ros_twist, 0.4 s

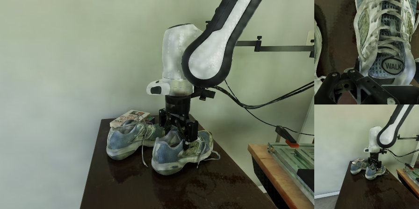R 439 -131 76, -1 -1 -100, -68 74 0, 77. Camera 468 382 393, 6 -94 -34, -100 -6 0

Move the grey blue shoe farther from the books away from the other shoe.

twist: {linear: {x: 0.002, y: 0.004, z: 0.020}, angular: {x: 0.00, y: 0.00, z: 0.00}}
gripper: {position: 0.037}
